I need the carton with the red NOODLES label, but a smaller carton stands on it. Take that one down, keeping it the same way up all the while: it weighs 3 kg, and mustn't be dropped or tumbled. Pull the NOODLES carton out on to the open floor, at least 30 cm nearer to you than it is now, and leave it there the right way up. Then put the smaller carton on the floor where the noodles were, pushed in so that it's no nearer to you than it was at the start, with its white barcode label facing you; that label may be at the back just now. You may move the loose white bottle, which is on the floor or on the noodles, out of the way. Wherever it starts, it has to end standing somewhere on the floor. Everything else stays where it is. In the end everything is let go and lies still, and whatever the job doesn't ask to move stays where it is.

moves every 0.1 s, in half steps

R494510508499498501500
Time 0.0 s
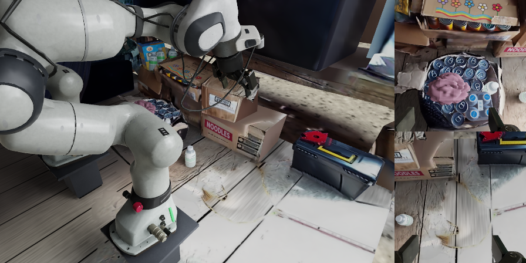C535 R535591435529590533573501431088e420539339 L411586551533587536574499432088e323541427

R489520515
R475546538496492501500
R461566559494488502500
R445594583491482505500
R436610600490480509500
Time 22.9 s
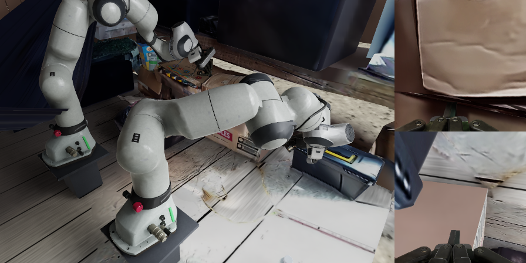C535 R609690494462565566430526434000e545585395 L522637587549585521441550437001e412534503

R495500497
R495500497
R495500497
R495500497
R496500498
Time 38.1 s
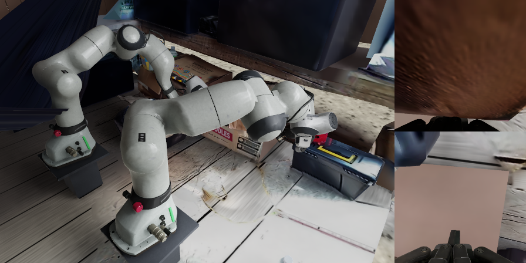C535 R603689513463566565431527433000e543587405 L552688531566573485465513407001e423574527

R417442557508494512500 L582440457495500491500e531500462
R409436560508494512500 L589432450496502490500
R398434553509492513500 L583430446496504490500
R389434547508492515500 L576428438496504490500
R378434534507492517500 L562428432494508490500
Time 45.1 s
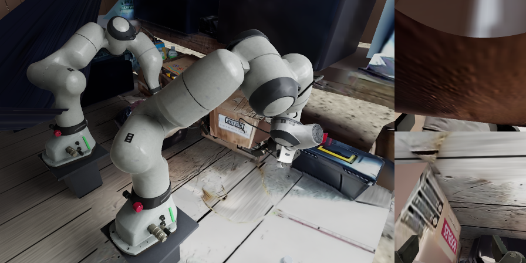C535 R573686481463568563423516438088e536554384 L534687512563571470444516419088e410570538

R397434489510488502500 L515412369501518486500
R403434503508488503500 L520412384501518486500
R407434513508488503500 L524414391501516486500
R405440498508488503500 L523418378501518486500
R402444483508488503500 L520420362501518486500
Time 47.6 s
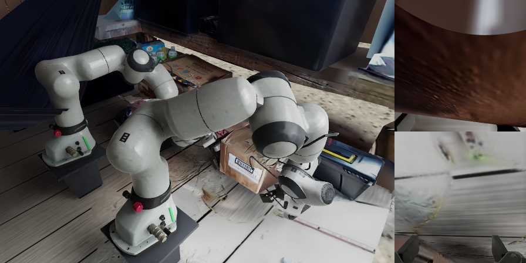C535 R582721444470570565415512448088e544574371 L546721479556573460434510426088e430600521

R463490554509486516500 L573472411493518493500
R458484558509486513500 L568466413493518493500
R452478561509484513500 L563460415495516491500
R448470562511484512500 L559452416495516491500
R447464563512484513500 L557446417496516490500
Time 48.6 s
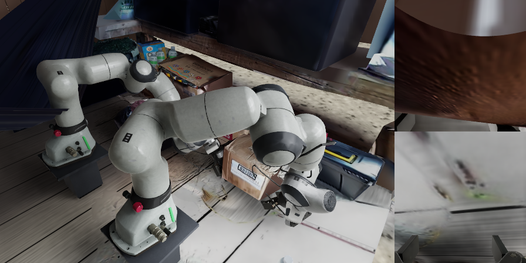C535 R584731442468570563415508448088e546583375 L548731478553573457433505426088e432609516

R445458559511486512500 L551438428498516491500
R453454550512488511500 L548438436498516491500
R461452543511488509500 L544438445501516492500
R468450533511488506500 L540436454502514490500
R476448527510488505500 L536438463502514490500
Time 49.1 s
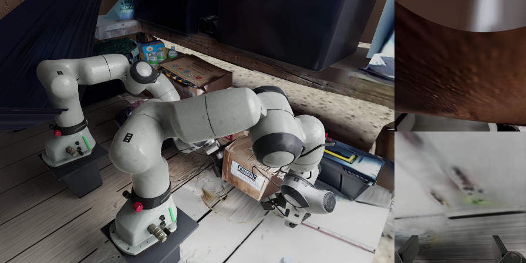C535 R584732442467571563415506448088e546584375 L548733478552573456433503426088e432610516

R482446522510488505500 L533438468503514492500
R483446517510488505500 L528438475503514492500
R481446517510488505500 L525438480503514492500
R476448518510488505500 L518440487502510493500
R473450518510488505500 L512444489500508494500
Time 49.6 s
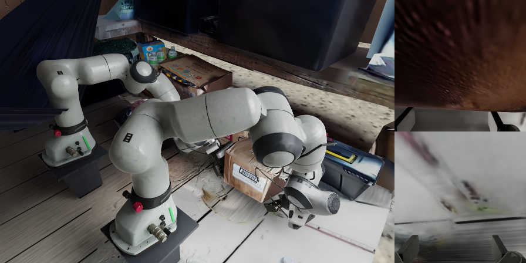C535 R587732440468571563414506449088e546584375 L548732479553573456431507428088e431610516

R474450515510486505500 L506448492499506496500
R477454510510488505500 L496454498499506499500
R479458503508488503500 L487460503499506499500
R483462493505488503500 L475466511503506500500
R490466485505490503500 L464472516504508502500
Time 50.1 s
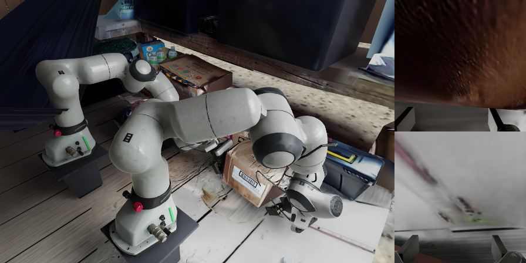C535 R588733436468573561415507447088e546585375 L547731482554572456431507428088e430609519

R495448486505492503500e494466484 L467462524514510498500
R501434477504492502500 L470452527524512494500
R507420462503494500500 L482432534535512488500
R507408451501496499500 L491418538544514483500
R503404449 L495412537546516483500
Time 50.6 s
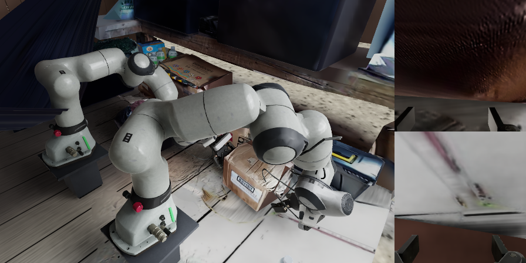C535 R593724434467570563416509446088e545580373 L549722491560573466431524432088e429602522

R496404450501496499500 L497414532545516484500
R483422459 L493432519536514489500
R472440469 L492448509529512493500
R465462478 L487470498520510498500
R461476486499494501500 L485484492513508499500
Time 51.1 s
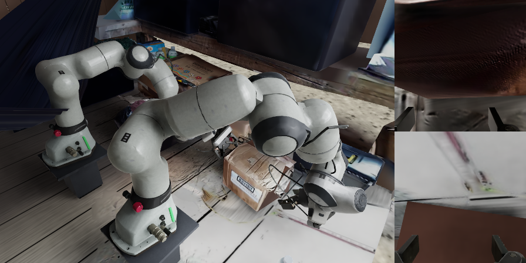C535 R597714430468570564416511447088e543573371 L551712496564573476431540439088e430594521

R459484490 L487492485510508502500
R459486493 L488494484507506502500
R464484492 L488494484507506502500e501478499
R468484491 L489492488507506502500e500478500
R471484488 L489492491507504502500e499478501
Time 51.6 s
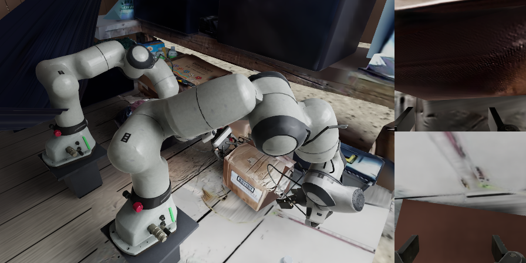C535 R595714431467570564416510446088e543572371 L551712495563574476430541442088e431593520

R472484487 L491492492e499478501
R474484486 L492490491e497478503
R474484486 L493490493e497480503
R472486487 L490494495e495482507
R474492488 L492496497e494484508
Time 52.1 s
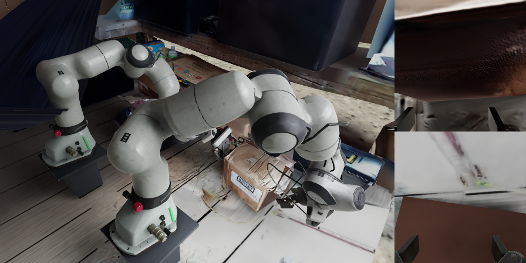C535 R594711430467570563417511445088e543570370 L550711494563574477430542443088e432592519

R476498494 L493498498e494488511
R483504499 L496500501e494494511
R491508502 L499502501e492496512
R500508503 L499502501e492498512
R504506502 L500502503e492498512
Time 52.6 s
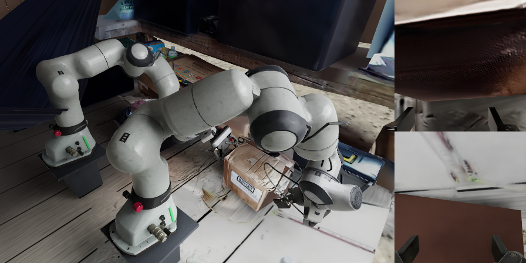C535 R591711429466570563417510445088e542568369 L550711493563575477429542443088e432591519

R507504502 Le492498512
R507504502 Le492498512
R507504502 Le492498512
R507504502 Le492498512
R507504502 Le492498512
R507504502 Le492498512
R505504503 Le492498512
R504506502 Le494498511
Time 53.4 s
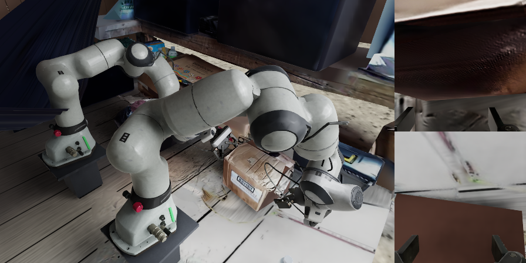C535 R591711429467570563417510445088e542568369 L549711494563575477429542443088e432591519

R501506501 Le494498511
R500506503 Le494498511
R500504503 Le494498511
Le494498511
Le494498511
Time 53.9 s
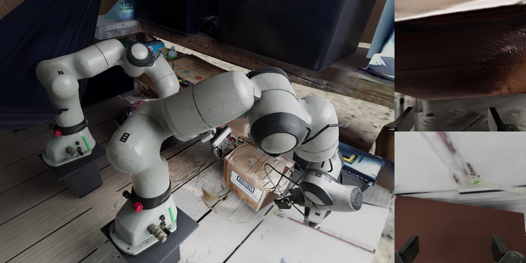C535 R592712429467570563417510445088e542569369 L549711494563575477429542443088e432591519

Le494498511
R499496499 Le494500511
R497496497 Le494500511
R497498497 Le494500511
R497498497 Le494500511
R497498497 L500504500e494500511
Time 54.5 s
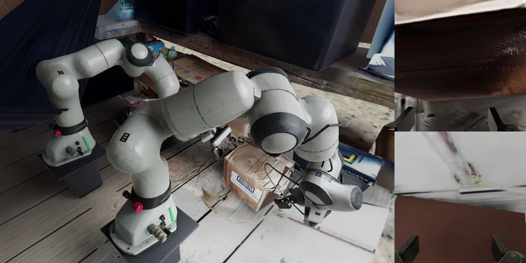C535 R592712429467570563417511445088e542569369 L550711494563574477429542443088e431590519

R497498497 L500504500e495500510
R497498497 L500504500e494500508
R497498497 Le494500508
Le494500508
Le494500508
Le494500508
Le494500508
R506490495 L503504497
R508484491 L505504493
R521466479 L511502488
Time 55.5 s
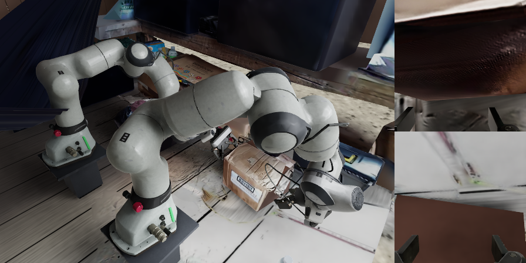C535 R592711429466570563418510444088e542569369 L549711493563575477429542443088e432591519

R530452468 L515502481499502499500
R538434464 L521500476
R539422463500500497500 L526500472
R532428469 L524502476
R522422480503494495500 L524502476
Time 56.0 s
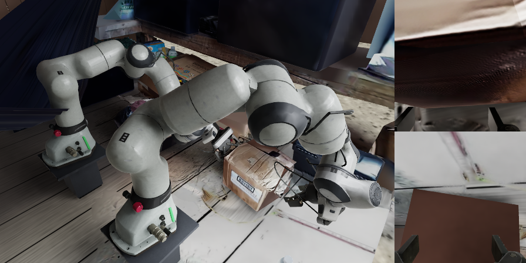C535 R599700423467571563419512443088e540563368 L551711490563574476429542444088e433592518

R516418488505490490500 L521506479
R510424496505490490500 L518506481
R507416507508486485500 L517504480497500500500
R499410514512482481500 L517504480
R492412515512480481500 L517506480
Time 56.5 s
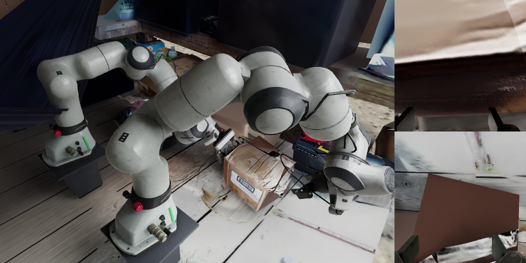C535 R602686423467571562425520437088e536556368 L553711487563574475429542444088e434593516

R485408519514476477500 L519504473497500500500
R482406522514474474500 L522500465
R480418523514476477500 L524498460496502498500
R477422534516474473500 L530492444
R475428544516470470500 L538490431493502498500
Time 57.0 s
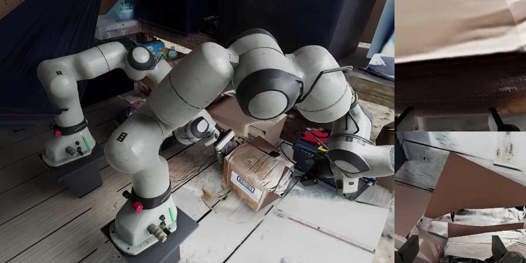C535 R602670428467571563440536428088e531547368 L554712487563574475428542445088e434593514

R472438556519466467500e467454511 L548486415493502498500
R472444565519464464500 L556484403493500498500
R474456574521464463500 L560482396493500498500
R474462582521466463500 L562486392493500498500
R477476592522468462500 L562488395495500497500
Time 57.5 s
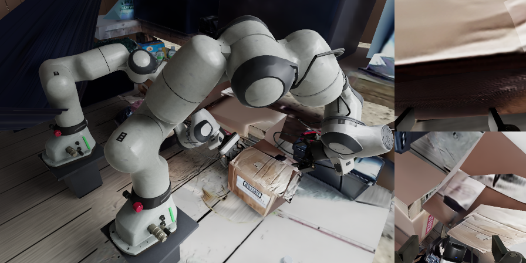C535 R598662439466570562466553422088e528542370 L558711479563573475429542443088e437594508

R479484596522468462500 L561492400495500497500
R478494602522468462500 L560490404
R479500606522468462500 L561490409496500498500
R479504609524468460500 L559488410496498498500
R482506612524468460500 L561488409
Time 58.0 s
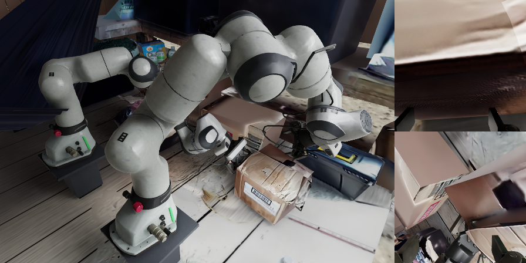C535 R593660458466571562503567426088e528541375 L565712468564573476430542442088e441597496

R483510614525470462500 L562486407
R485512612526470463500 L562488407495498497500
R485512612526470463500 L564490409496498496500
R486512611525468465500e522530528 L564486409496498496500
R487512613525468465500e525532531 L563484412496498496500
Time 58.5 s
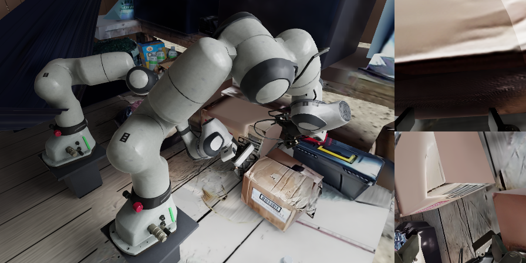C535 R588661477467570563535571439088e530544380 L572713460564574477431541440088e443601483

R489512614525468465500 L562480413496498496500
R494508617526468463500 L556478418496500496500
R496508619526468463500 L550476427496500496500
R497510615525468465500 L540474440498500494500
R499510608523470466500 L533478452498502494500
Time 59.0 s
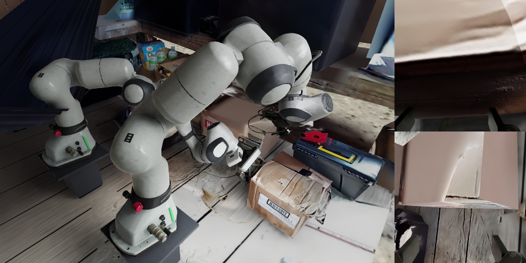C535 R583662496467569564562567459088e533548386 L577713453564574479432541439088e443605473

R503510582518478476500 L528478459496502496500e497520481
R506508570517484480500 L520482477496500496500
R508506560514486482500 L513486491497500497500
R508504549512492487500 L513486494
R506504540510496491500 L508488503500500497500
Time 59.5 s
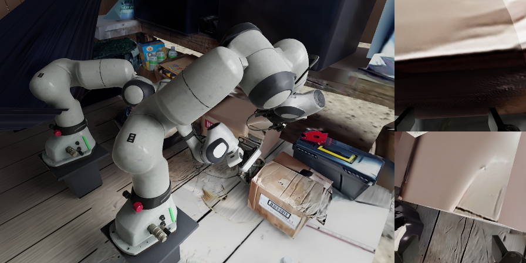C535 R580663506467569564573562472088e535552390 L577713453564574478432541438088e443606473

R507504532509500495500 L505492512
R505504527507502496500 L502498517503498497500
R506504524507502496500 L499504520
R504502526507502496500 L496504520504500499500
R503504524507502496500 L498502513
